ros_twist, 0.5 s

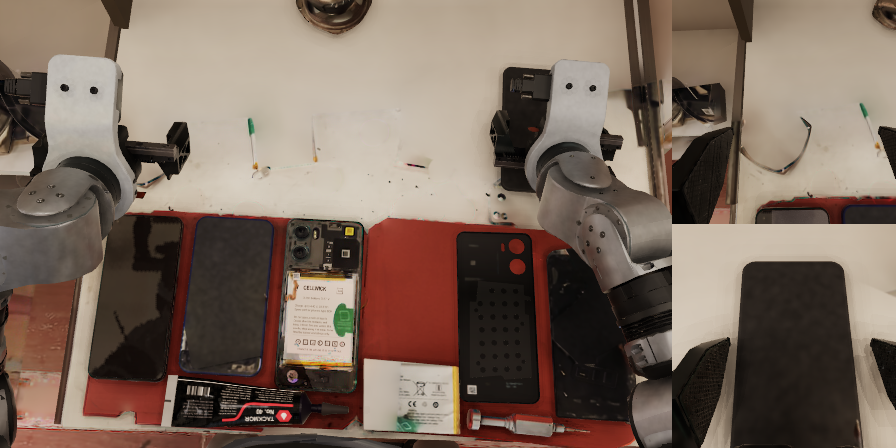R 421 -195 18, 74 -4 -67, -5 -100 0, 79. L 353 184 124, 75 -2 -66, -3 -100 -1, 81. Camera 97 -1 676, 30 1 -95, 4 -100 0

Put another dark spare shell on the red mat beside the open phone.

right_twist: {linear: {x: 0.000, y: 0.000, z: 0.001}, angular: {x: 0.00, y: 0.00, z: 0.00}}
right_gripper: {position: 0.079}
left_twist: {linear: {x: 0.000, y: 0.003, z: 0.000}, angular: {x: 0.00, y: 0.00, z: 0.00}}
left_gripper: {position: 0.082}
